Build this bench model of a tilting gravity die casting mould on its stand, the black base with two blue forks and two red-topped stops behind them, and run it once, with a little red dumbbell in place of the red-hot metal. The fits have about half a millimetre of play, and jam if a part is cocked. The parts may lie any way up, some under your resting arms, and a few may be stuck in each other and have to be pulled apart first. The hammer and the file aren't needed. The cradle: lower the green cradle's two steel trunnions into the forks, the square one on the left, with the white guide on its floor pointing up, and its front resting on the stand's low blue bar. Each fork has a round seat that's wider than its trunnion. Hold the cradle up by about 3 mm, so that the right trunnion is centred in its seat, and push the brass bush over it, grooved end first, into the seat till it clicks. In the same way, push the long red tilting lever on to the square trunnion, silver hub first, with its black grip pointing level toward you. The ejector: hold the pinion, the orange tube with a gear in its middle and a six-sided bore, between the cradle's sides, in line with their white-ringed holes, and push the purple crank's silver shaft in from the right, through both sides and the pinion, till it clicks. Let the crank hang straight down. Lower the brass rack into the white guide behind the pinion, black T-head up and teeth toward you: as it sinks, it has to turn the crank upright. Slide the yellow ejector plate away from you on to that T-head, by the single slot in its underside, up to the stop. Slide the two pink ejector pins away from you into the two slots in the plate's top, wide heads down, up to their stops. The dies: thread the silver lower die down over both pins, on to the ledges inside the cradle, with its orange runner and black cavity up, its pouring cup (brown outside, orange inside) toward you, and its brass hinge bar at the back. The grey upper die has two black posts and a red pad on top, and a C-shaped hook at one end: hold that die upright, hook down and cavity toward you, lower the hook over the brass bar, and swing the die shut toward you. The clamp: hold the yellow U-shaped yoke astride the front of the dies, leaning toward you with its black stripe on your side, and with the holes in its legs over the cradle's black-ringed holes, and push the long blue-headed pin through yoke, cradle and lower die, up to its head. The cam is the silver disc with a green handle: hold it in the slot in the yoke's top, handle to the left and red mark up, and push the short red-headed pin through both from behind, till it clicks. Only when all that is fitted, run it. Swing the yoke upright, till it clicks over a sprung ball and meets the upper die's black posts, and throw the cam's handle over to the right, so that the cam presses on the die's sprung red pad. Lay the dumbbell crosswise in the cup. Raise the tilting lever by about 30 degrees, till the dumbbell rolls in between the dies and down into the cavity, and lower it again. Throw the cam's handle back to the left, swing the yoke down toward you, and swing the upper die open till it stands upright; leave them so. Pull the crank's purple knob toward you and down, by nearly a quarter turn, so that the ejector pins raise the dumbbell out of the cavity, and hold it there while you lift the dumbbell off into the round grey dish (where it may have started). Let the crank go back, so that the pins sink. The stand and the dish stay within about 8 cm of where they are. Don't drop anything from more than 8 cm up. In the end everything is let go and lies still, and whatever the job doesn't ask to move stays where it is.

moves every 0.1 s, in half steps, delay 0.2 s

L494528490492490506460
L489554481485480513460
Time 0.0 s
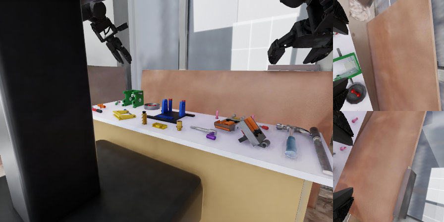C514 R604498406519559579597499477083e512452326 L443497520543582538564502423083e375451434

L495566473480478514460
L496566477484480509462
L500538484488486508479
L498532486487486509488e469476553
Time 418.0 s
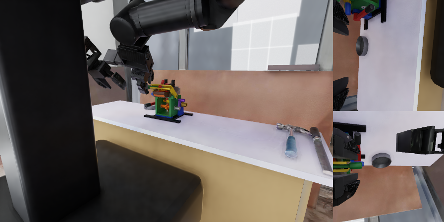C514 R479520448507551586531417547029e531455351 L443526457538570560414502552081e363434456

hold
R491482502499498508500
R484460506497498515500
R513454494499500517500
R546462477499500517500
R558472466496500514500
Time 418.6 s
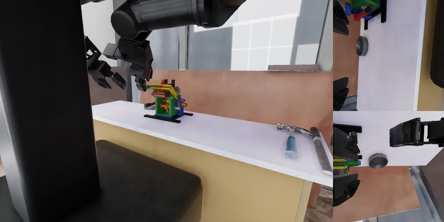C514 R478516448502553585536420548029e534454350 L443526457538570560414503551081e363434456

R553474470499500514500 L530494495495494497500
R552480469499500517500 L559488492488488495500
R558486466497500515500 L580480492487488490500
R535488483499500508500 L550486497495492494500
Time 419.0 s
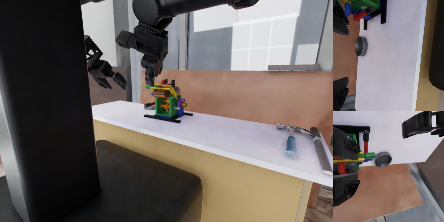C514 R488512441496555583545426551029e546445341 L446526456537572559413504549081e364436456

R537494482499500508500 L547486494493494495500
R543500471497500515500 L559486489488494495500
R564504464496502514500e535434457 L577478489488494492500
R538500480498500507500e518460472 L549486495493496495500
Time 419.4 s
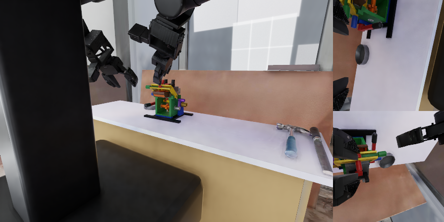C514 R496511435490556582551432553029e555434333 L458524454536575556410511543081e370440456

R539510478498500507500 L548486491493498495500
R543514471498500513500 L558484485490498498500
R564524464496502511500 L575476481489498493500
R540512482498500507500 L549484490493498495500
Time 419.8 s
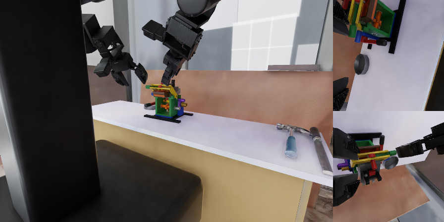C514 R505512430485557581557438554029e560425328 L468521452537577552409517539081e375444456

R541516483498500507500 L545484485494502500500
R543522477499500511500 L556480479491504502500
R561536467496500511500 L573472475489504499500e545522491
R541522481497500505500 L546480487494502500500e526516491
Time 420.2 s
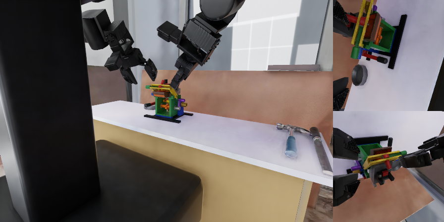C514 R513516424480557580562444555029e563418325 L479518448537580547410520538081e382448455

R539530488498500504500 L540476482497506505500
R536540487499500511500 L546472471498512513500
R550554481496502508500 L563458472496514508500
R526550512 L542466488503514513500
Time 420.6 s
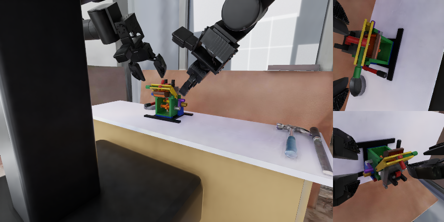C514 R520522420476557578566450556029e564417326 L488514443535584541410518541081e390451455

R502548540500500503500 L524472501510514518500
R492536552 L517478504509512516500
R503522531 L512486505506506508500
R505506512 L512508514505502503500e508504494
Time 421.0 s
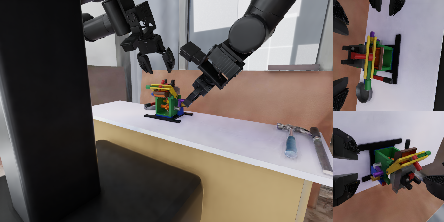C514 R523533423474557578568454557029e562424329 L495508441530587540414507550081e402453457

R505500503 L510524515e502504490
R503498503 L507526515501502502500
R503498503 L508520512
R503498503 L505516512501500502500
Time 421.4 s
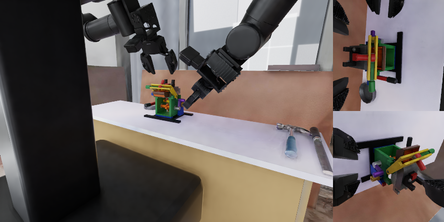C514 R523535425474557578568454557029e560427331 L497510443528586542415503552081e405453457

R503498503 L505512512
L506510508501500502500
L506508508
L505508506
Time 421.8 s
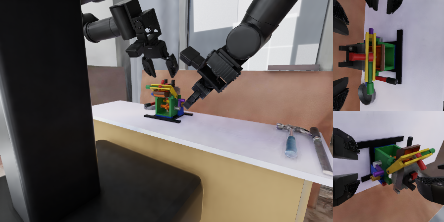C514 R523535425474557578568453557029e561427331 L498513445527587542415502552081e405453457

L505508506501502502500
L505508506e499504490
L505502503e498506488
hold
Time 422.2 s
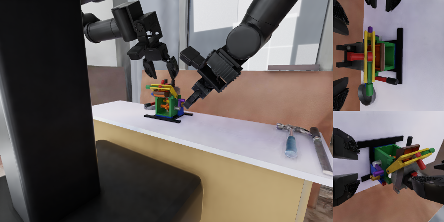C514 R523535425474557578568453557029e561427331 L499515446527587542415501553081e406453457

hold
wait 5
L500504503
L501508504
L502510506
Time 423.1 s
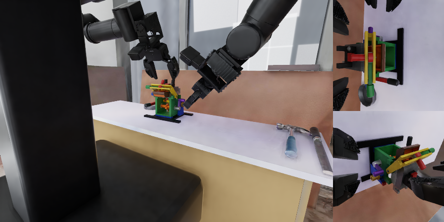C514 R523535425474557578568453557029e561427331 L499515447527587542415501553081e405454456

L502510506
L504510505
L504510505
L504510505
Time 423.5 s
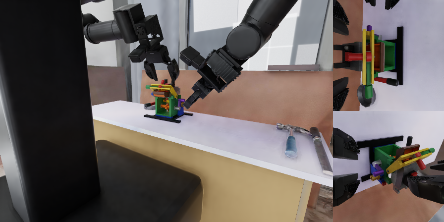C514 R523535425474557578568453557029e561427331 L499517447527587542415500553081e405454456

L504508507
L504508507
L504508507
L505510506
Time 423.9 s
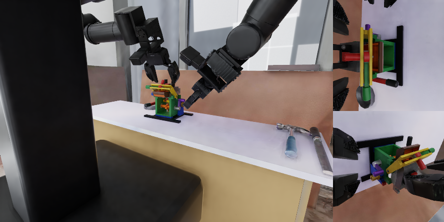C514 R523535425474557578568453557029e561427331 L500520448527587542415500553081e406454456

L505508506
L504508507
L504508507
L504508507
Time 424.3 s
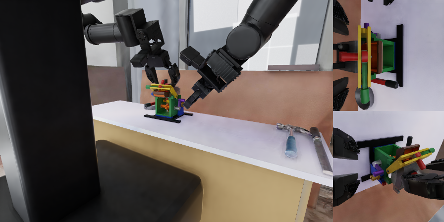C514 R523535425474557578568453557029e561427331 L500522449527587542415500553081e406454456

L505508506
L505508506e498504491
L504508507e496504493
L501510504
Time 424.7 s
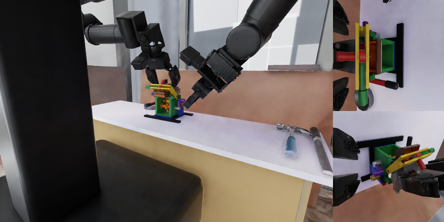C514 R523535425474557578568453557029e561427331 L501523451527587542415500553081e406454455

L503508503
L501504502
hold
hold
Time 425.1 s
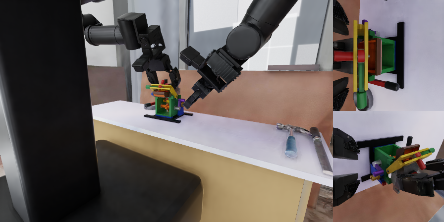C514 R523535425474557578568453557029e561427331 L501525451527587542415500553081e406454454

hold
L500500500497500500495
L500500500497500500495
L500498503500500500495
L501498502500500500494
L500500500500500500494
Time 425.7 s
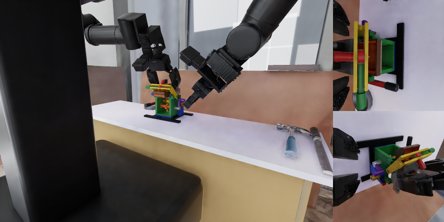C514 R523535425474557578568453557029e561427331 L501525451527587541415501553078e406454455

L500500500500500500494
L500500500500500500494
L500498500500500500494
L500498500500500500494
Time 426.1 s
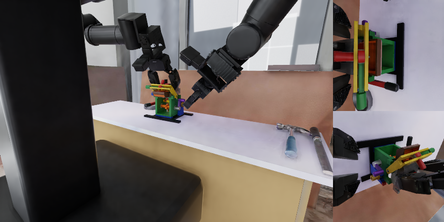C514 R523535425474557578568453557029e561427331 L501525451527587541415501553071e406454455

L500500500500500500494
L500500500500500500494
L500500500500500500494
L500500500500500500495
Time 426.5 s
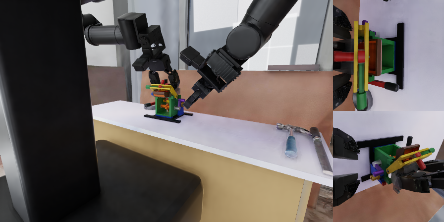C514 R523535425474557578568453557029e561427331 L501525451527587541415501553065e406454455

L500500500500500500495
L500500500500500500507
hold
hold
hold
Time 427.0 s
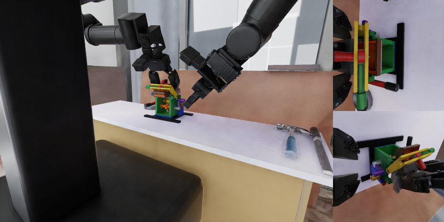C514 R523535425474557578568453557029e561427331 L501525451527587541415501553065e406454455

L504484507488500508500
L508468512476500515500
L518458524472500516500
L524456532473498515500
L528462539475498516500
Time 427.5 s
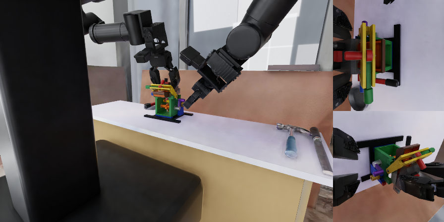C514 R523535425474557578568453557029e561427331 L501522451519594530415501553065e409453459

L528468542475498516500
L530474548475498514500
L530480548473498515500e562452552
L528486545476498515500e566446549
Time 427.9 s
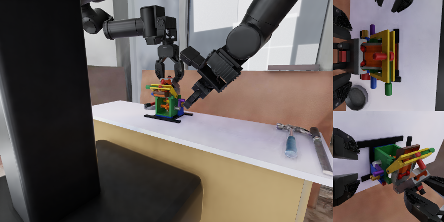C514 R523535425474557578568453557029e561427331 L504517456506599509415500553065e419448466

L525492542482500513500
L519498528485500510500
L511498517494500505500
L509500513494500505500e524470519
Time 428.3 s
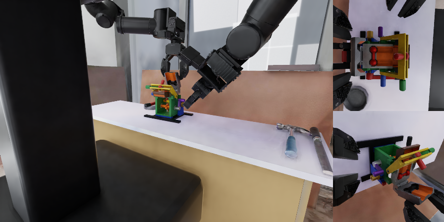C514 R523535425474557578568453557029e561427331 L509515463495600491415501552065e431439473

L508502512491500505500e531464521
L507502518494500505500
L505504509494502505507
L505504506491502505500
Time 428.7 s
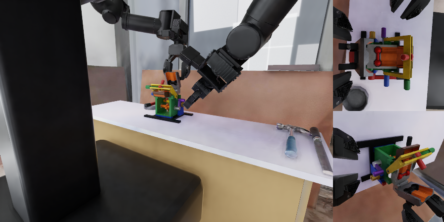C514 R523535425474557578568453557029e561427331 L511515466492599485414501552063e437434476

L506502508491500505500
L506502510494500505507e535474501
L505502503e522478505
L500500506
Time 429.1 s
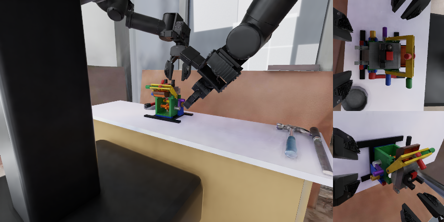C514 R523535425474557578568453557029e561427331 L512516468488597479414501552060e443431475

L500500500500500500507
hold
hold
L499500498500500500507
